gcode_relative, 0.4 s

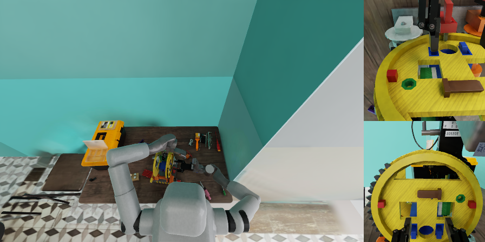R 366 61 156, 14 99 3, 99 -14 0, 52. L 419 157 183, 2 28 -96, -99 13 2, 18. Camera -48 -1 1192, 64 1 -77, 0 -100 -1

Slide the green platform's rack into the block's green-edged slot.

T1 G91 G1 X0.0 Y0.0 Z0.0 A0.0 B0.0 C0.0 S52.7
T2 G91 G1 X-3.9 Y0.7 Z-0.3 A0.0 B0.0 C0.0 S0.0
